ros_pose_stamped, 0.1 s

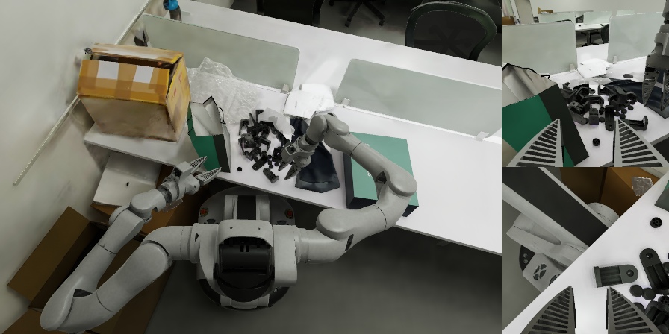R 427 -159 81, -14 33 -93, 87 48 4, 42. L 378 144 230, 72 -55 -43, -62 -79 -3, 64. Camera -199 -8 1294, 47 0 -88, 2 -100 2
right_pose: {position: {x: 0.4269, y: -0.1592, z: 0.0813}, orientation: {x: -0.496, y: -0.849, z: -0.109, w: 0.146}}
right_gripper: {position: 0.0416}
left_pose: {position: {x: 0.3784, y: 0.1444, z: 0.2303}, orientation: {x: 0.797, y: -0.282, z: 0.508, w: 0.164}}
left_gripper: {position: 0.0645}

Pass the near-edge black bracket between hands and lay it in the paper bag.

right_pose: {position: {x: 0.4401, y: -0.1542, z: 0.0878}, orientation: {x: -0.471, y: -0.867, z: -0.101, w: 0.129}}
right_gripper: {position: 0.0428}
left_pose: {position: {x: 0.3796, y: 0.1400, z: 0.2324}, orientation: {x: 0.795, y: -0.288, z: 0.506, w: 0.171}}
left_gripper: {position: 0.0657}
